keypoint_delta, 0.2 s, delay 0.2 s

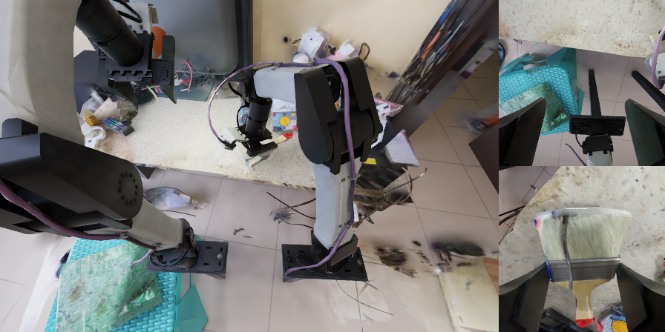R 21 506 408, -18 97 -14, -54 2 84, 73. L -217 253 360, 0 89 46, 100 2 -2, 87. Camera 568, -2 83 56, 100 2 0

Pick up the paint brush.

R514491495418479514547504453
